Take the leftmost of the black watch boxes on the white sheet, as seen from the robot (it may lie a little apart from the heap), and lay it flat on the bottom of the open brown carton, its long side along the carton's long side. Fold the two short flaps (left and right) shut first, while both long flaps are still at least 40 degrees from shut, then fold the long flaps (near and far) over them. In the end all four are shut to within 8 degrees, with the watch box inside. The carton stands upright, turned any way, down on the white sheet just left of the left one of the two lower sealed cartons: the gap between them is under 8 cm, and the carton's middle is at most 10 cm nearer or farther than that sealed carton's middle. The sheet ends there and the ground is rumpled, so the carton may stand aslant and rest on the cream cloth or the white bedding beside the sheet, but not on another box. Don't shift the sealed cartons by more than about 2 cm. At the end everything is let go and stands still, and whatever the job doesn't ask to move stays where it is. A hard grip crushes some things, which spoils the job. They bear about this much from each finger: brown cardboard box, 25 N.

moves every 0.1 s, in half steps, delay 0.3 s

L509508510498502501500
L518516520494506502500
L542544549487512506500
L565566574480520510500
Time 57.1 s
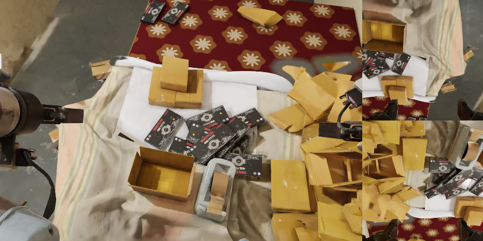C562 R580619308505587548400501508087 L432622321505588548400501509087

L587592601472526512500
L604614619469530515500
L611632629465532516500
L616646632465534516500
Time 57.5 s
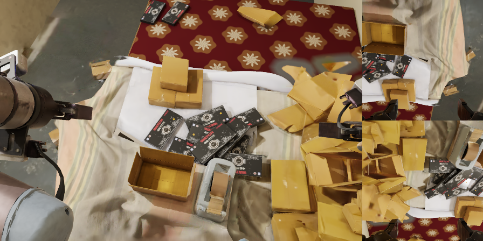C562 R580619308505587548400501508087 L436626326505590543401500513087

L614656631465532516500
L613664629467532515500
L608672624469530515500
L605678621470528512500
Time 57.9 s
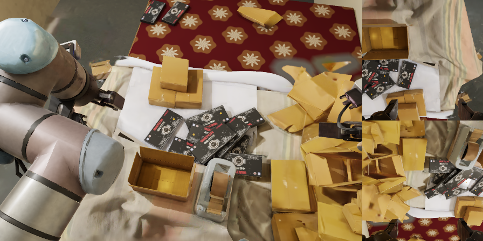C562 R580619308505587548400501508087 L449641341504595530404496526087

L600684616472526512500
L596690611474524511500
L591696606476522511500
L587700601480520510500
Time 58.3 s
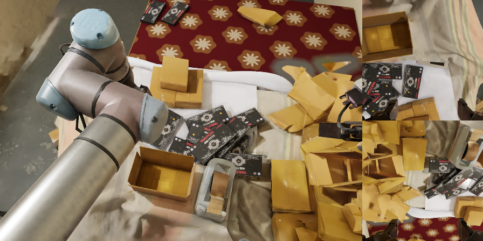C562 R580619308505587548400501508087 L461661356501599516408495539087

L579706595483516507500
L575710587485514506500
L567710579488510503500
L561710573492508502500
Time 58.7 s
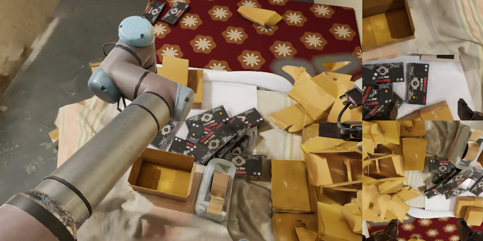C562 R580619308505587548400501508087 L472684369498600506412495547087

L552702563496504501500
L544694555
L537684544
L531678537
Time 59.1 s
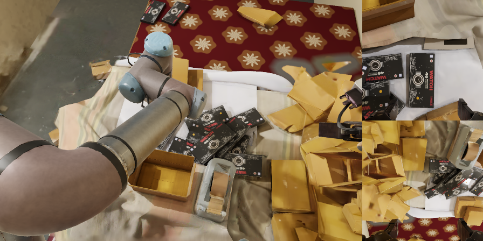C562 R580619308505587548400501508087 L481709379496600501414496552087

L524648529
L518622522
L512582513
L508550508
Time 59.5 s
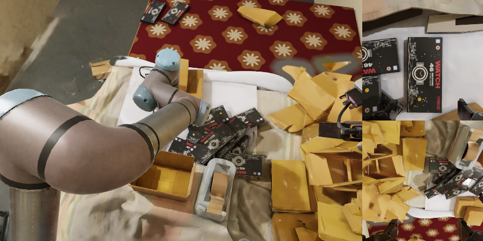C562 R580619308505587548400501508087 L485731385496600500415496552087

L505528505
L503514503
L502506501
hold
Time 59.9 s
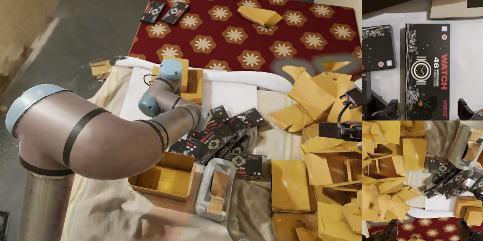C562 R580619308505587548400501508087 L487742386496600500415496552087

hold
hold
hold
L498514501
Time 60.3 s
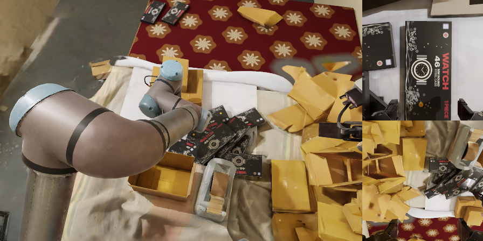C562 R580619308505587548400501508087 L487744387496600500415496552087

L494530500498500499500
L494542500
L492550500
L494546500
L496540499
L496532499
L496526501
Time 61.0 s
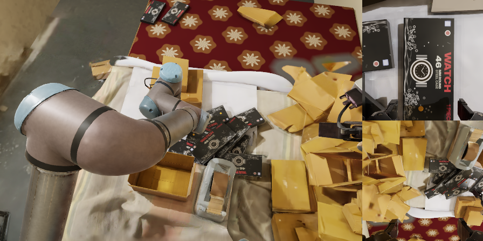C562 R580619308505587548400501508087 L487748387496600500415497552087

L496518499
L498512499
L498506501500500500474
L498504501498500501474
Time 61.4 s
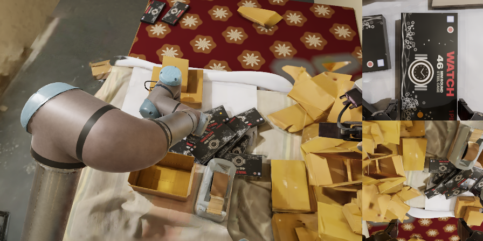C562 R580619308505587548400501508087 L486752387496600500415497552087

L498502499498500501474
hold
L498500499500500500481
L498500499500500500481
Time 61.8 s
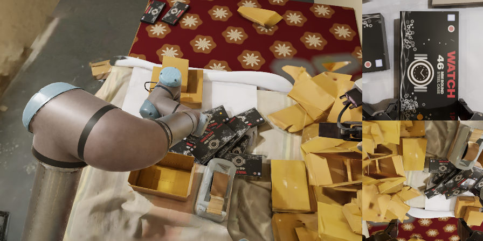C562 R580619308505587548400501508087 L486753387496600499415497552084

L499500498500500500481
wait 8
L500484500
L500470500
L499432498
L502394499
L503352489502506499490
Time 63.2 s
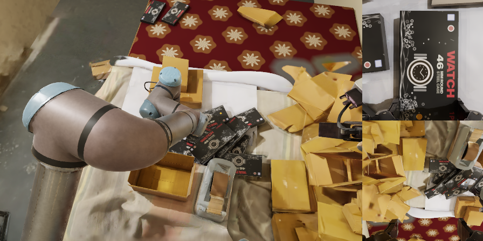C562 R580619308505587548400501508087 L486753386496600499415497552080

L504318478500512500490
L506298459500524500490
L507288442499534498490
L509294419499548498490
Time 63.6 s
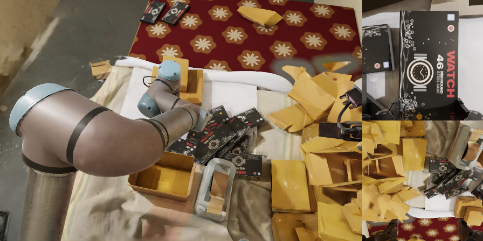C562 R580619308505587548400501508087 L486743386496600499415497553080

L511304402499558498490
L513346387499566498490
L513384380501568496490
L515422355499580496490
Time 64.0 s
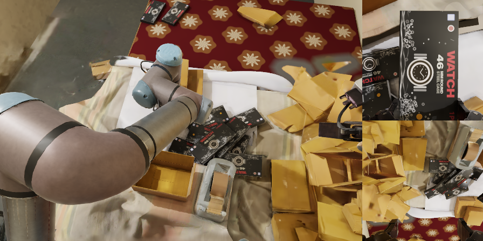C562 R580619308505587548400501508087 L486722381496600499421498561080

L517448332499590496490
L519466309499598496490
L521478293499602496490
L519488292499596496490
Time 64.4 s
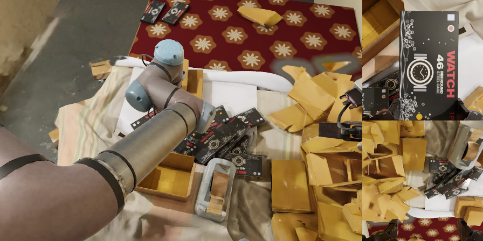C562 R580619308505587548400501508087 L488703365497600499444499583080

L518496296499590496490
L516504307499580496490
L517510317501572496490
L514512351501556496490
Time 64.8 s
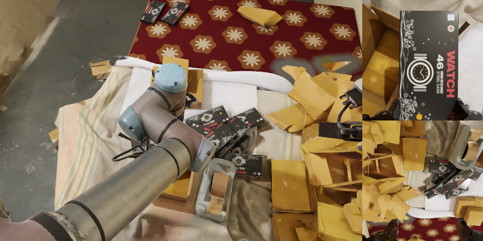C562 R580619308505587548400501508087 L490700341498600499481500598080

L511512381501542496490
L508508421499526498490
L506504453499516498490
L504502476500508500490
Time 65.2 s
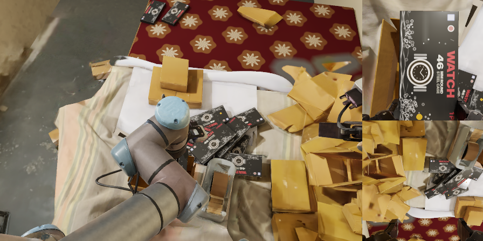C562 R580619308505587548400501508087 L492701319499600499512501599080

L503500489
L503498495
L504498499
hold
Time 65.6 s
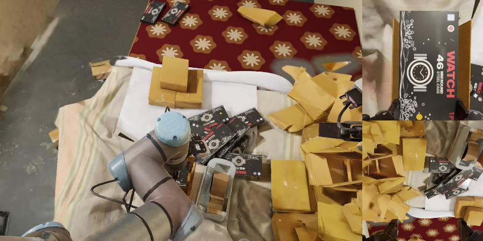C562 R580619308505587548400501508087 L492702312500600499520501598080

hold
hold
hold
hold
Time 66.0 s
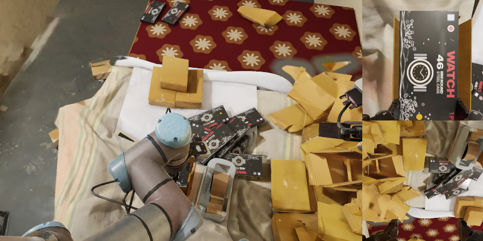C562 R580619308505587548400501508087 L493702312500600499521501598080

L501516504
L502534506
L505558519499502498490
L504580532
L508574544
L509564549
L507544540
L506526529
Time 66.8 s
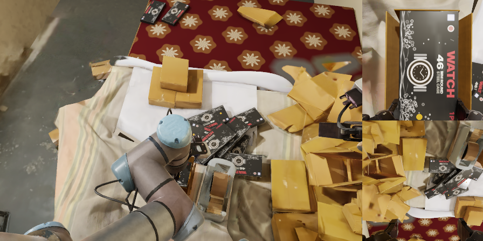C562 R580619308505587548400501508087 L494707314500600500521500598080

L501514502
L496508478
L487504443
L481502414
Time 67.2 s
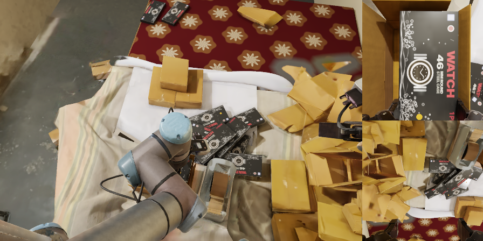C562 R580619308505587548400501508087 L494713318500600499521501598080

L479500408
L480500412
L484500434
L488500456
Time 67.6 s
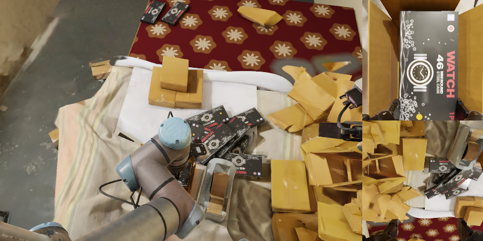C562 R580619308505587548400501508087 L493714314501600499522501598080

L497500488
L502500516499500498490
L507504535497500490490
L512506546497500482490
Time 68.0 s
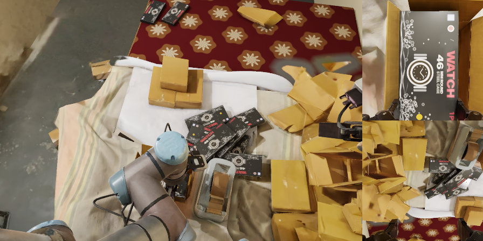C562 R580619308505587548400501508087 L492714306501600499522501598080

L510516539494500471490
L510524528492500461490
L504530515491500459490
L497534505491500459490
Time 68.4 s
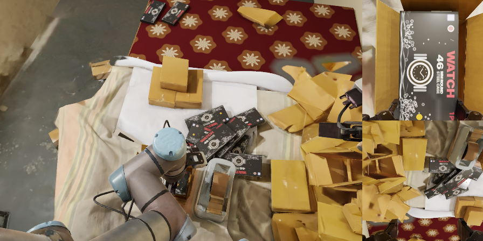C562 R580619308505587548400501508087 L492714309503600499522501598080

L492534500492500463490
L489532499494500469490
L487528497494500477490
L487524497495500483490
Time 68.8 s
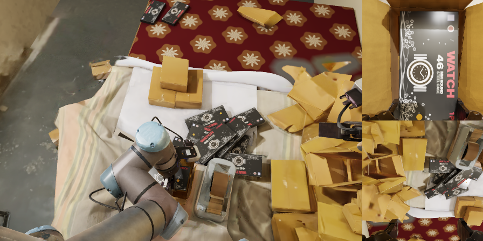C562 R580619308505587548400501508087 L494718313520598495522500598080

L491516496497500488490
L493510496498500492490
L497506495499500496514
L497502495499500498505
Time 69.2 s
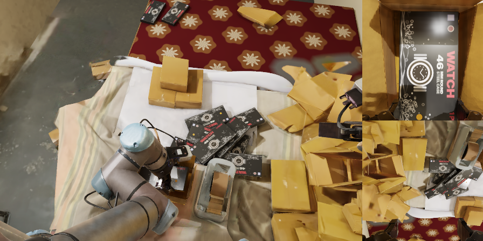C562 R580619308505587548400501508087 L492721313531595493521500598080

L497502495498500501505
L496500493498500501505
L498500494
L498500494
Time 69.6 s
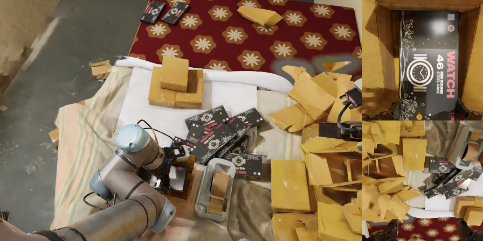C562 R580619308505587548400501508087 L492722313533594493521500598082

hold
hold
hold
hold
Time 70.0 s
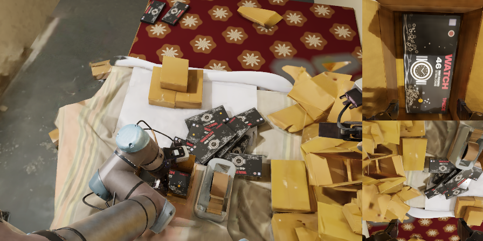C562 R580619308505587548400501508087 L492723313533594492521501598085

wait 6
R485506500496502499500 L501486502
R469514500491504498500 L498472501
R435530499482506494489 L492442502498492501484
R404546499475510492489 L486418504496486501484
R377564498468512490480 L463398508486462502461
R359576499463514487480 L441384512476440502461
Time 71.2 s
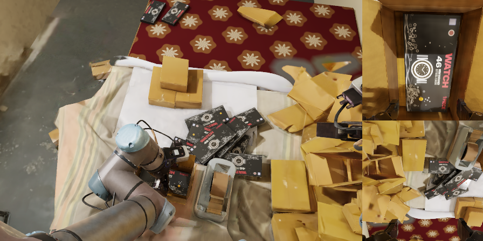C562 R579620308505588547400502508087 L492721312533594492521501598085

R359582499463514487480 L431402514471430501462
R363584498465514487483 L427422513469426502464
R354598498463514487477 L425448514468424503472
R346614498461514486480 L425466514466422503481
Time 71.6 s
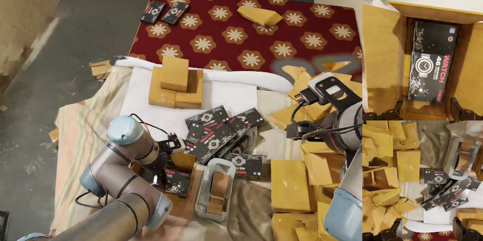C562 R565626308510593535401506512073 L488710313533594492508505599062

R339636496461514486471 L428478515466420503484
R335652497461514486473 L428484515466418503485
R342670497463514485467 L429488515466418503483
R348686495465512487471 L429490515466418505484
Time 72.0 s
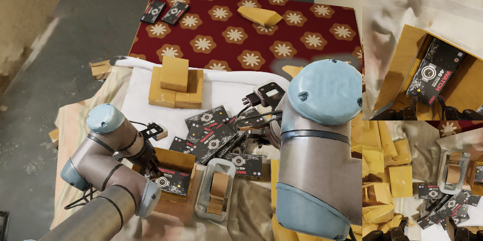C562 R548638308516597520402513517056 L479703315535593490477519596030

R366702495472510489465 L428492515466416503483
R381710497477508492470 L424494516464416504484
R406704496484506494476 L422500517466418503489
R427696497491504496481 L419506516466422503490
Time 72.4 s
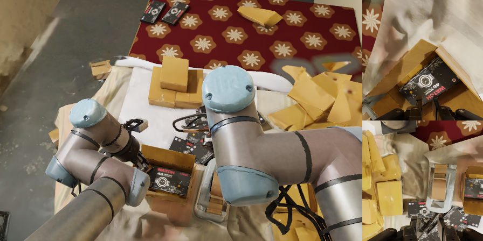C562 R531655308521598505404520519033 L472701317537592490450529582018

R448684498495502497491 L419516516470426504500
R460676498 L419524516470430504500
R475648499 L429524515476442502500
R483624498 L441524512480452501500
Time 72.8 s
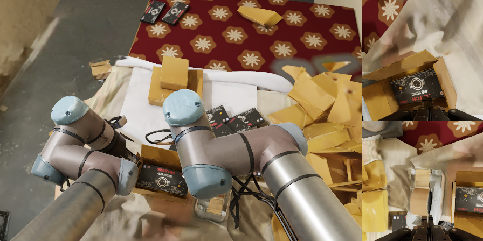C562 R517682308525597495405525521002 L462701319540591490423539551001

R491584496 L461516508486468502500
R495552497 L474510505492480500500
R497528497 L486506504496490501500
R498514499 L494502502
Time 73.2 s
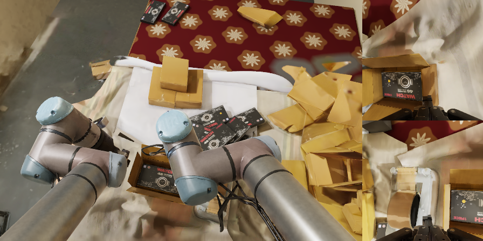C562 R513700308525597495406526521000 L453704321541591490413542526000

R498508499
R499504498
hold
hold
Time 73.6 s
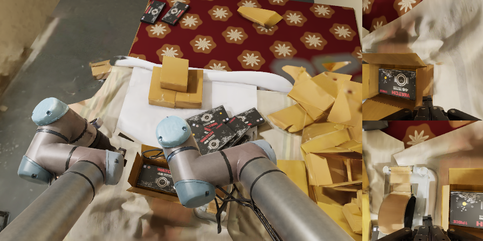C562 R513705308525597495406526521000 L451705322541591491411542520000

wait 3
R497506497500502500500 L500516500
R495512491500506500500 L501532502500504500500
R488522493 L510542499
R481530497 L517550495
R462528504504502515500 L539540490499504496500
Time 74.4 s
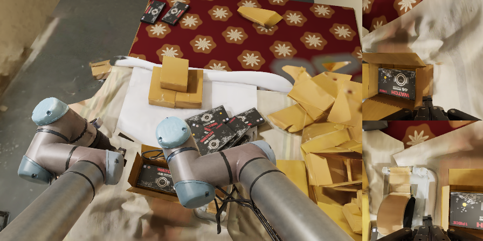C562 R513705308525597494406526521000 L451705322541591491411542519000

R445524511508502531500 L556530485498502494500
R433524514511500549500 L567522480497502490500
R428522517514500560500 L573516478497500488500
R429524519516500568500 L573516478496500486500
